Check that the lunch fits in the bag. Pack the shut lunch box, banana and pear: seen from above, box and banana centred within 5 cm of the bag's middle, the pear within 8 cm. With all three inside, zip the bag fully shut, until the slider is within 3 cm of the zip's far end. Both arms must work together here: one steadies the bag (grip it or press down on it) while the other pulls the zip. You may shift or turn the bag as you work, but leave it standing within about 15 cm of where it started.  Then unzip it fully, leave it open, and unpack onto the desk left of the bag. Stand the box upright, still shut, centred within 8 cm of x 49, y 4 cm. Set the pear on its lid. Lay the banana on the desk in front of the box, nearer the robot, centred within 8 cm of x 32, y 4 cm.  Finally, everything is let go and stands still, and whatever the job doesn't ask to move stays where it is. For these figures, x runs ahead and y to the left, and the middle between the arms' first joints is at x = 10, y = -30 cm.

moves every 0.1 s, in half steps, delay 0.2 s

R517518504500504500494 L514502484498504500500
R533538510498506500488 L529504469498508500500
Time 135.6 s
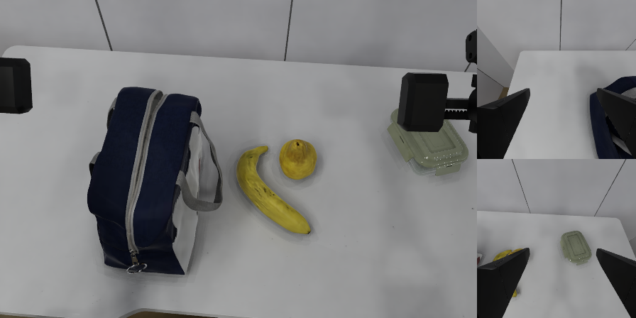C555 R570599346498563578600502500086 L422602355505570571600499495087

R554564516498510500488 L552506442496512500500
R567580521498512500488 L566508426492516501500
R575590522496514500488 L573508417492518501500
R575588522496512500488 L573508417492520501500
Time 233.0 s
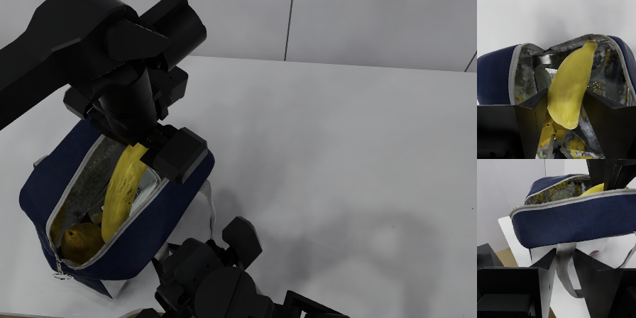C555 R476631305428534561564500577017 L472626338492599512584514447039

L502508504
L502510504498500502500
L500506504
L500500500
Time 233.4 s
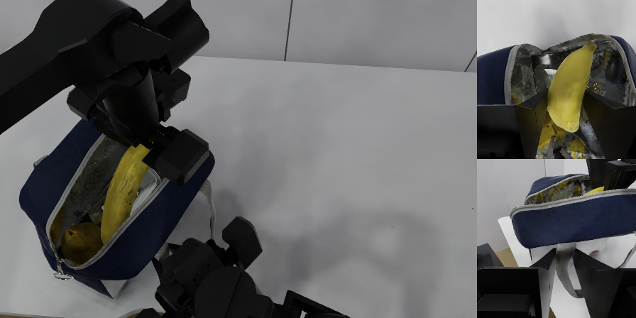C555 R476631305428534561564500577017 L472627338491599511583514446039

L500500500
hold
hold
hold
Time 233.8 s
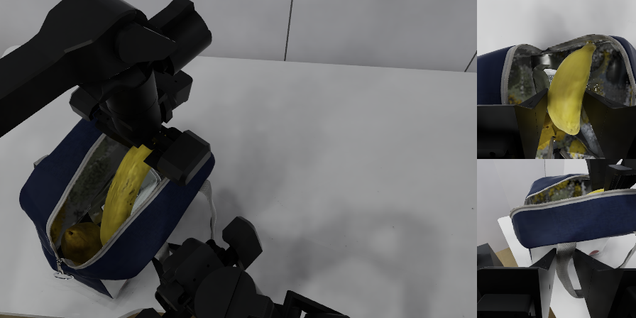C555 R476631305428534561564500576017 L472628339491599511583514446039

L500502502500500500509
L502506502
L500510504
L500510504
L502508504498498500500
L502508504
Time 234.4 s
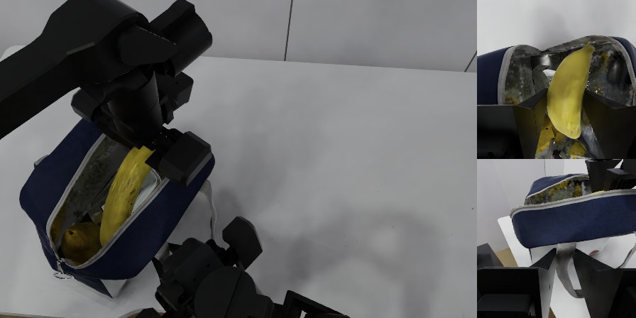C555 R476631305428534561565500576017 L472629339491599511583513446040

L500506504
L500506502
L500508502
L500508502
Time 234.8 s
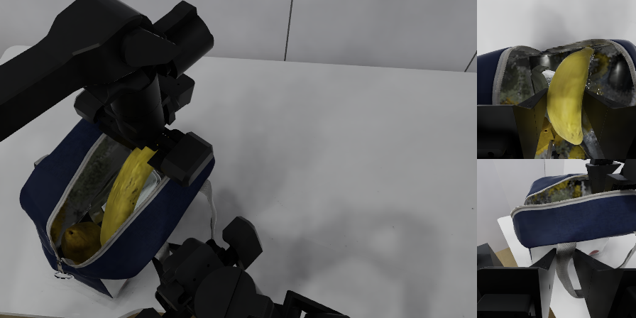C555 R476631305428534561565499576017 L473630339491599510584513447040

L500510502
L500500500
L500500500
hold
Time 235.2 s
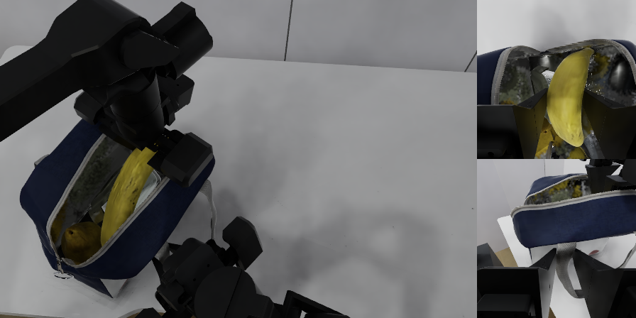C555 R476632305428534561565499576017 L473631340491599510584513447040

hold
hold
L500502500500500500517
L500502500500500500517
L500502500500500500509
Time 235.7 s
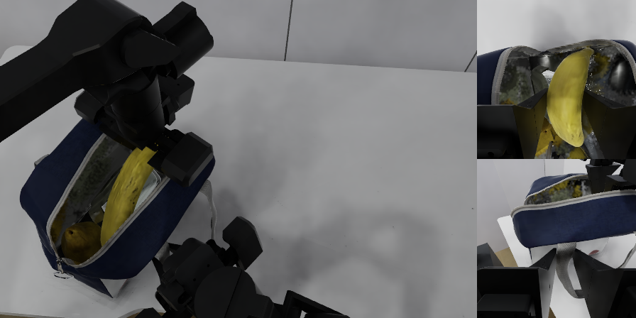C555 R476632305428534561565499576017 L473631340491599510584513447044

hold
L500496498502500498500
L500490496
L500482496504502498500
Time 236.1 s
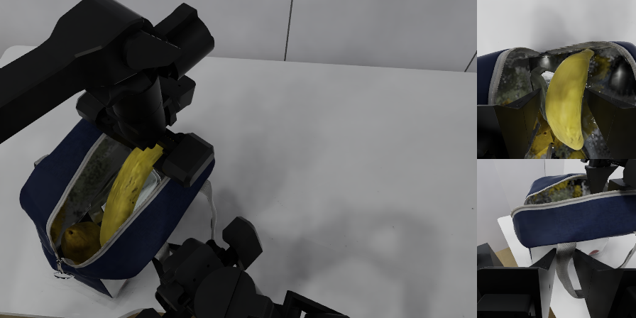C555 R476632305428534561565499576017 L473631340491599510584513447056

L498478496504502498500
L499464492507502493500
L501450490511502489500
L494440481513504487500
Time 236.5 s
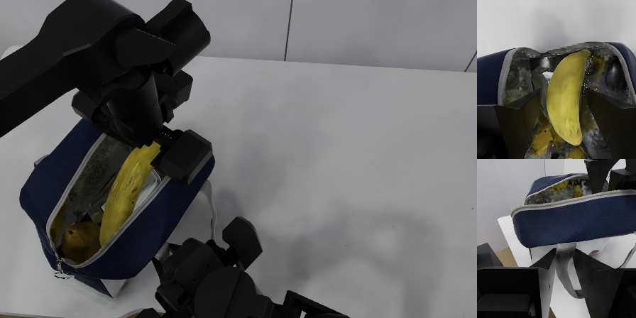C555 R476632305428534561564499576017 L473628339494599513584512447056

L487440473512506485500
R496498500 L475446458510508479500
R494494503 L466450447509510475500
R494494505 L459458440510510477495
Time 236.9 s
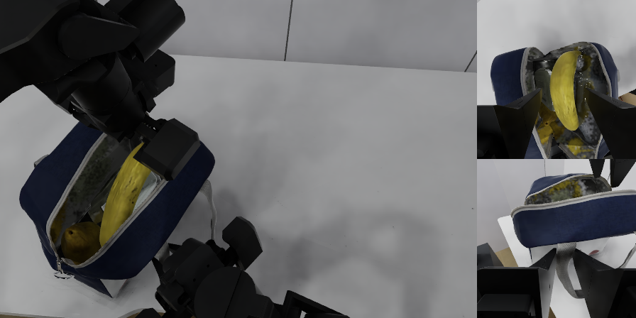C555 R476632305428534561564499576017 L472618336502598520584509446056

R492494503 L455466439512506481495
R492492503 L451478437514502484500
R492492505 L449486437517500486500
R494492505 L456492447513500491500
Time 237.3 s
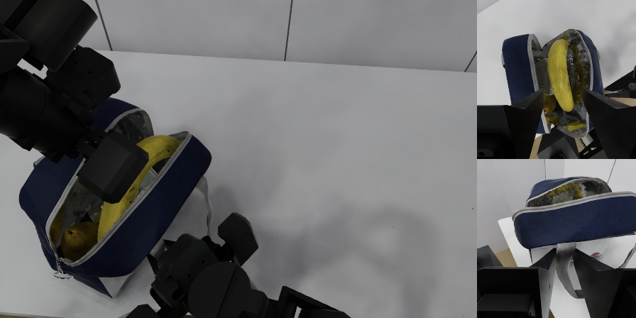C555 R475630306428534561564500577017 L463608324520594527581499442050

R494492505 L463494456511500491500
R496494502 L475496471508500495500
R498496502 L484498480506500497500
L493500489
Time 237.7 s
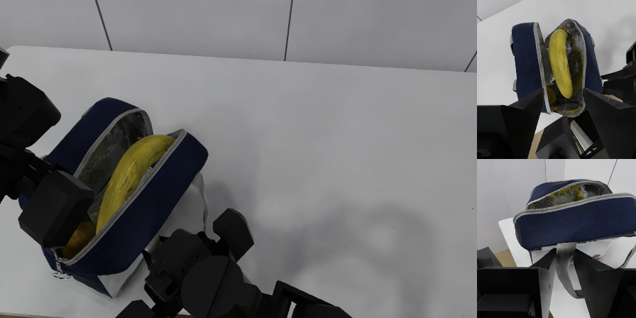C555 R473629307428534560564500577017 L455605314527589536582498442050

L495500494
hold
hold
hold
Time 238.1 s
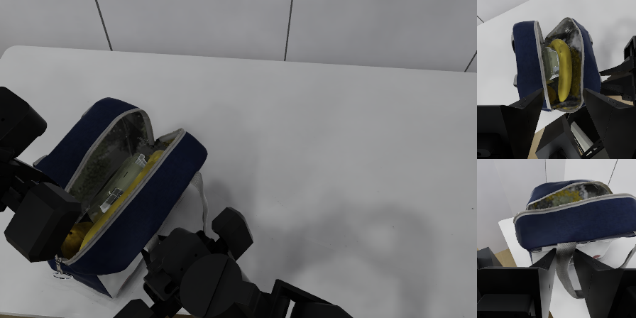C555 R473629307428534560564500577017 L454605312528588537581499442050

hold
L485502490502498498500
L471506477506494495500
L451514461509490493500
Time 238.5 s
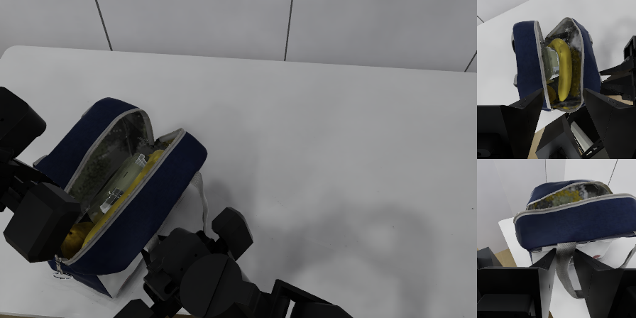C555 R473629307428534560564500577017 L454605312528588537581499442050

L440520452511488493500
L447536456513490492500
L460550464513492492500
L473566473511496493500
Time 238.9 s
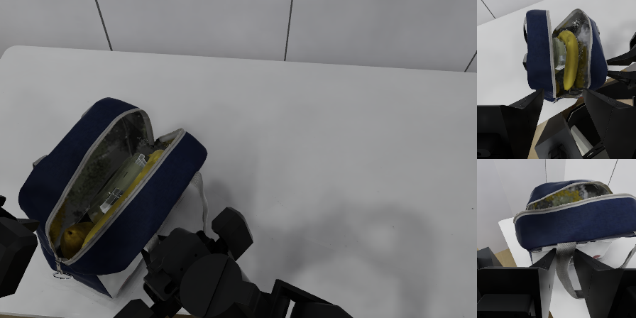C555 R473629307428534560564500577017 L444608304530584545585498448050

L482576480511498493500
L488578485511498495500
L493574491510498495500
L495572494508500495500
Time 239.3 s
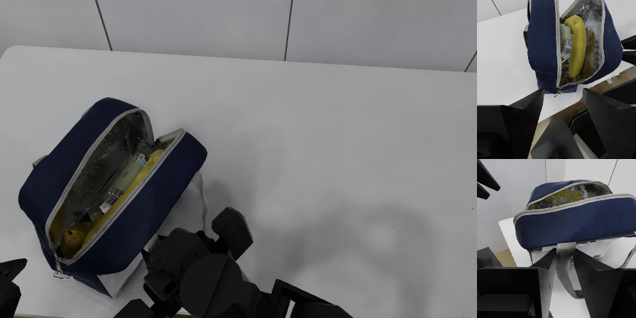C555 R473628307428534560564500577017 L439619299532579552587498450050

L498572496508500495500
L498568498508500495500
L498566498508500495500
L500556498506500497500
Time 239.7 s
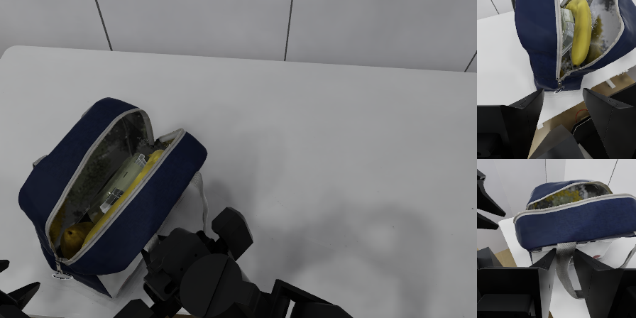C555 R473628307428534560564500577017 L437634298535573559587498450050

L500548498504500498500
L500530500
L500520500502500498500
L500508500
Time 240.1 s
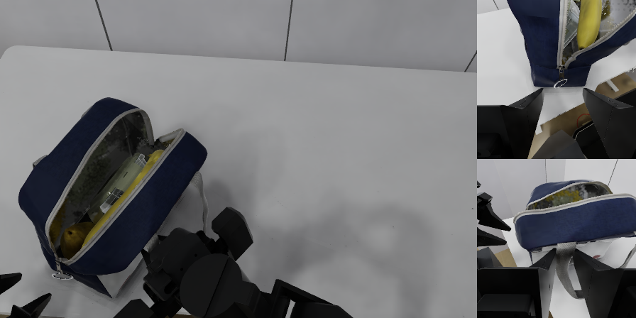C555 R473628307428534560564500577017 L437645297537570562587498450050

L498504500
hold
hold
hold
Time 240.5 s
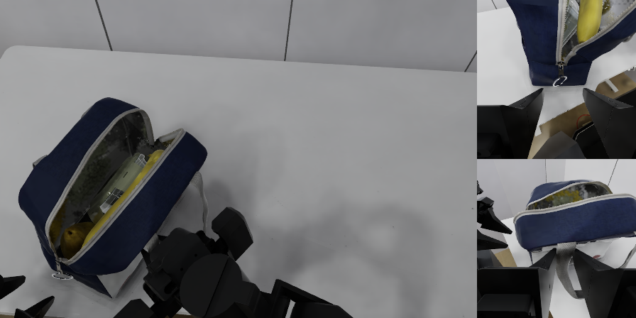C555 R473628307428534560564500577017 L437646297538569562587498450050

hold
L503506506500500500492
L505512511502500500492
L510522517
L512526521502498500500
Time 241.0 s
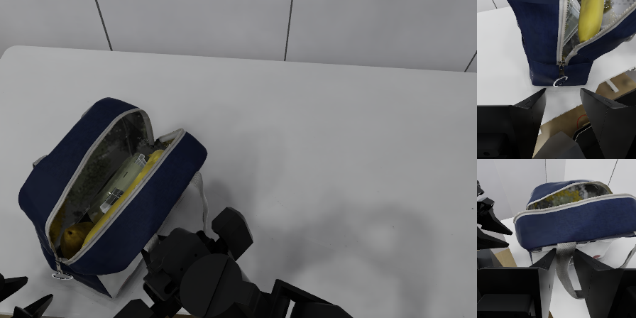C555 R473628307428534560564500577017 L437647298538568562587498450042

L511528523502498498500
L510528521502498498500
L510524517
L508518515502500500500
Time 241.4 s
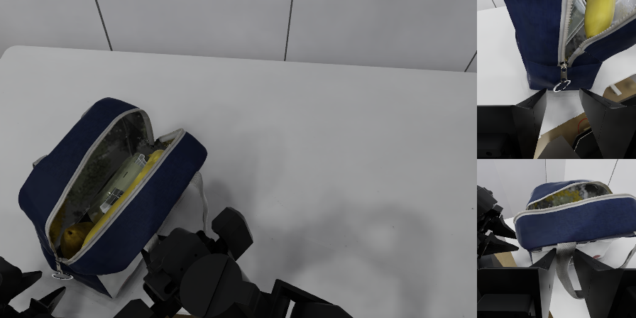C555 R473628307428534560564500577017 L440652302538567564587498451041

L503512512
L503508506
L502506500
hold
